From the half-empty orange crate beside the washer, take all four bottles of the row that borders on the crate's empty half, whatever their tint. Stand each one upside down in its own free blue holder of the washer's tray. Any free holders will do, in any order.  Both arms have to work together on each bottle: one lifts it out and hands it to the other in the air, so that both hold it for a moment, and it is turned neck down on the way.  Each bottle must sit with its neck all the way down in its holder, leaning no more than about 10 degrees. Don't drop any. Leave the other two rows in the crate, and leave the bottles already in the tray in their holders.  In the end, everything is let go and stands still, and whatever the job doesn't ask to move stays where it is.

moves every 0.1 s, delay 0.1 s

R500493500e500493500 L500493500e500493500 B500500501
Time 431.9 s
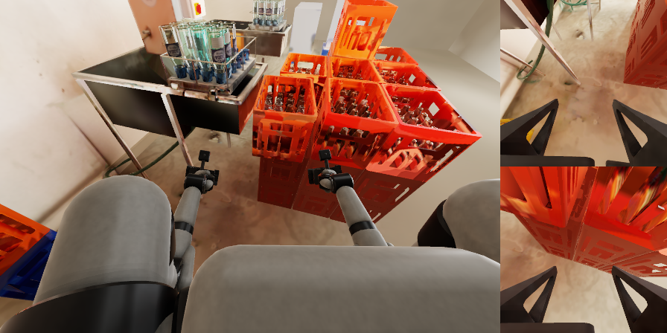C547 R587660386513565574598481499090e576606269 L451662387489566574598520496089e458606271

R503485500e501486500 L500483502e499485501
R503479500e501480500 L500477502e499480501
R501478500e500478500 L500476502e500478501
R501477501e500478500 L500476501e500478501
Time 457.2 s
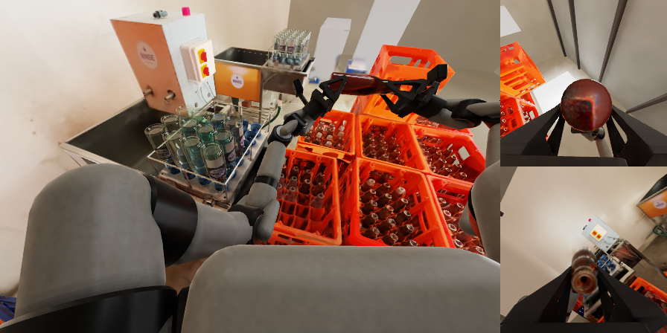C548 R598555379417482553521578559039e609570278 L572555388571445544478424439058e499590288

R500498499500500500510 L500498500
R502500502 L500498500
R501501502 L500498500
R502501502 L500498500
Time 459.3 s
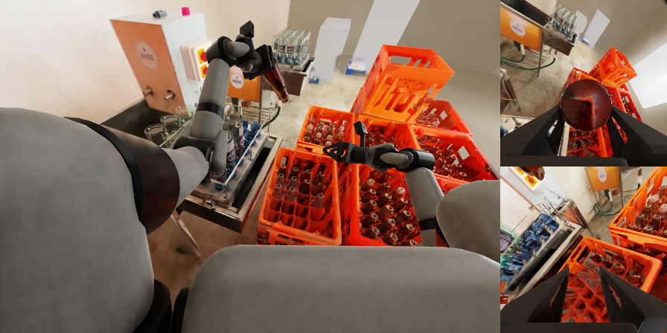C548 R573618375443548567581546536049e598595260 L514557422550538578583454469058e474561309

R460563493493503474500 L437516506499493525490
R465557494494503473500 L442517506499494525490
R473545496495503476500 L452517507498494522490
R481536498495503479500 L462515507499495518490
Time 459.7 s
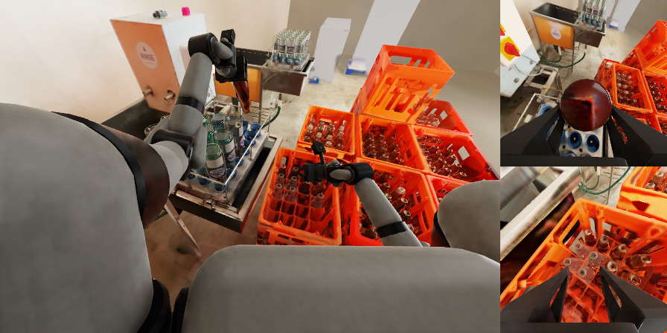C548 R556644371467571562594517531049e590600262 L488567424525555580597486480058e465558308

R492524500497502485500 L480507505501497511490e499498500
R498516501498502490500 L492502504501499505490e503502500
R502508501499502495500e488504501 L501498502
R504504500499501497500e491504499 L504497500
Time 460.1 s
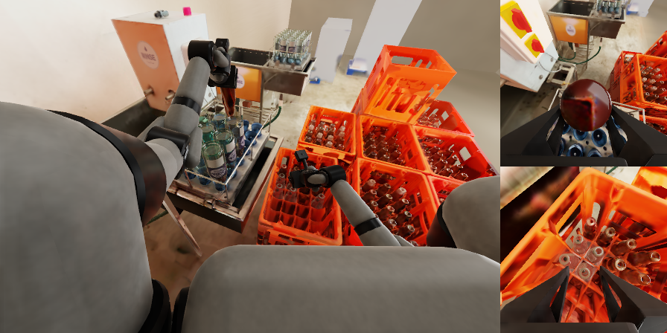C548 R551653371482578560596501528049e584601266 L479573426513559580599500484058e463556308

L503495500
R500503497 L502495500
R501504496 L502494501
R501504496 L502494501
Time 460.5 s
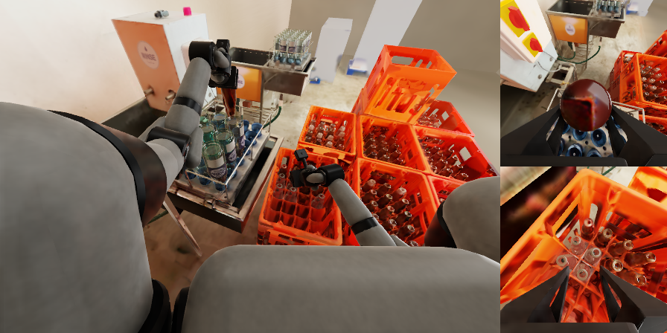C548 R552653372483578560596499528049e582602266 L480573426513559580599499484058e463557308

R501503497 L502495500
L501495500
L501496501
L500498501
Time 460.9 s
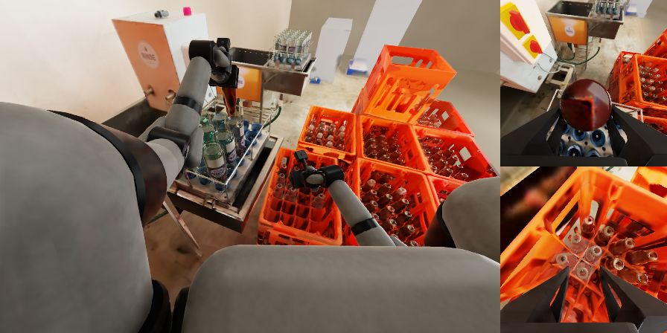C548 R552653371483579559596500528049e582602266 L480572426514558580599499484058e464557308

hold
hold
hold
R500506500 L499503500
R500513500 L498507500
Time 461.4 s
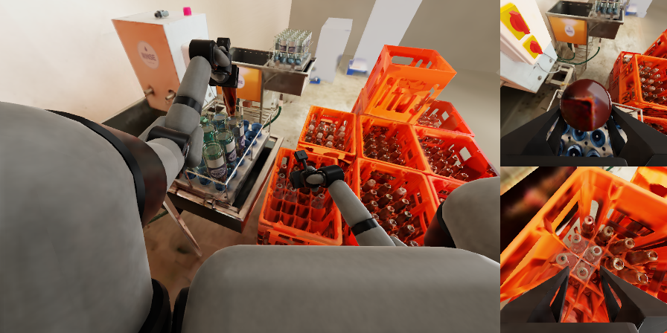C548 R552654371483579559596499528049e581602266 L480572426514559580599499484058e464557308

R499526500 L498511499
R498535500501501501500 L499513499
R496536498e486506498 L500511500
R496531498e486505499 L500509501
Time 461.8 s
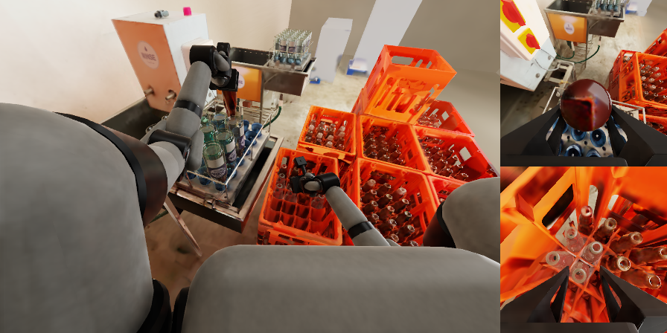C548 R553664371485579559596499527049e580603266 L480575426514559579599499484058e464558308

R495522500 L500510501
R499516502 L500513500e504511497
R499510503 L500517501e504512497
R499508503 L501520501
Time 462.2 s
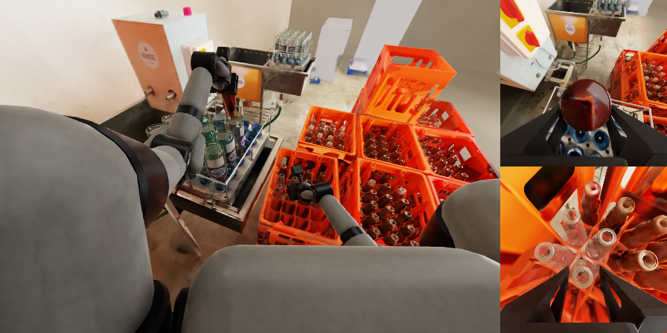C548 R552675370484579559596500527049e576604265 L479579426513559580599500484058e464560307

R499502504 L501521502
R499498504 L501522502
R499495505502500500460 L501519502
R500496505502500500460 L501515502
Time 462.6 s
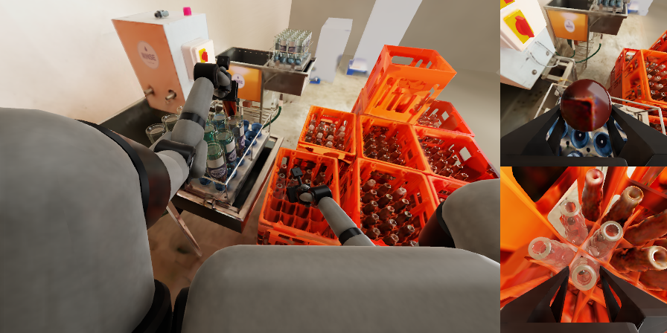C548 R552677369484579558596500527044e575604266 L479586427514559580599499484058e465563307

R500497503501500500462 L500509502
R500497503501500500462 L500505501
R500497502500500500462 L500502500
R499497502 L500502500
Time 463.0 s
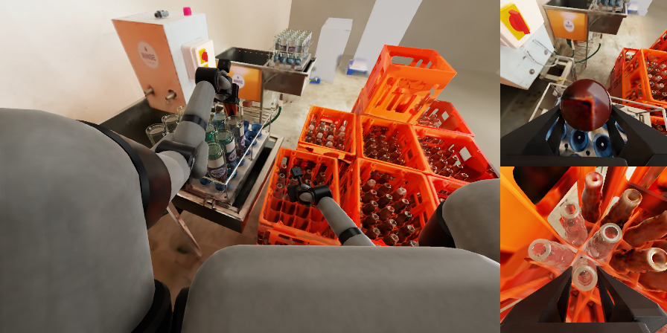C548 R552677370484579559596500527039e575604266 L479588428514558580599499484058e465563307

R500498501 L500504500
R499498501 L500504500
R500498501 L500502500
L500502500
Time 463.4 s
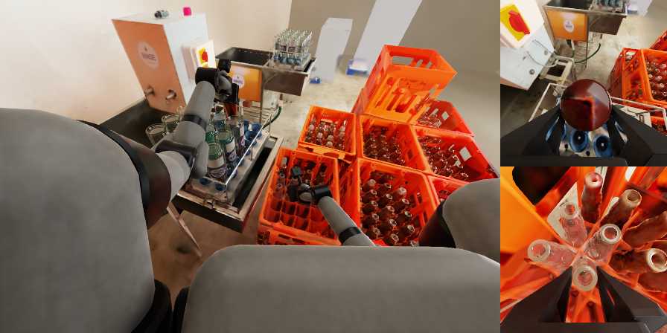C548 R552677370484579559596500527039e575604266 L480588428514558580599499483058e465563307

L500502500
hold
R500491500 L500501499500500500519
R500483500 L500501499500500500519
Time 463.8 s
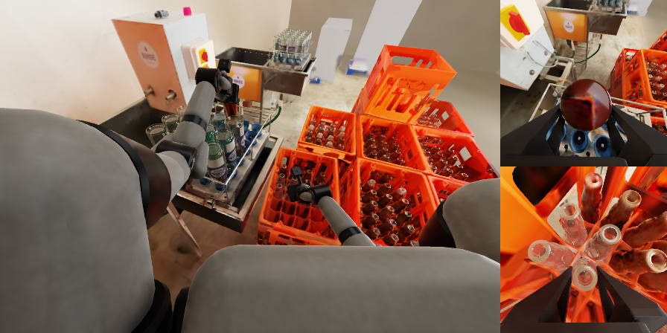C548 R552676370484580558596500527039e576604266 L480588428514558580599499483058e465563307

R500464501 L500492498500500500517
R501454499 L499484496
R502444500 L500471494
R502444499 L498466492
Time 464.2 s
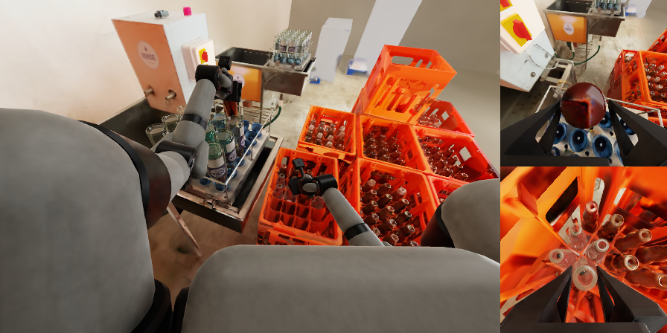C548 R551659371483579558596500528039e578604265 L480583427514558580599500483074e465563307

R502447498 L514460492502501498500
R503451499e497500501 L531462491503502496500
R509457501502500505490e501500498 L555468489503506489516
R513462502504499511490 L570470487504509483516e535513500
